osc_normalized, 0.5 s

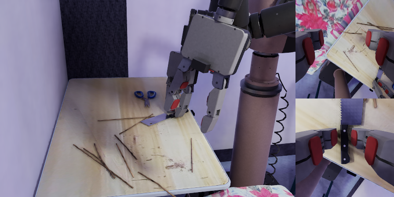R 339 -75 15, 16 9 -98, 47 -88 -1, 39. L 419 414 253, 28 1 -96, 61 -77 17, 105. Camera 632 1169 659, -13 -90 -41, -99 14 0

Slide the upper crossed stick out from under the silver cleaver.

[0.001, -0.016, -0.025, 0.000, 0.000, 0.000, 0.25, 0.000, 0.000, 0.000, 0.000, 0.000, 0.000, -0.99]
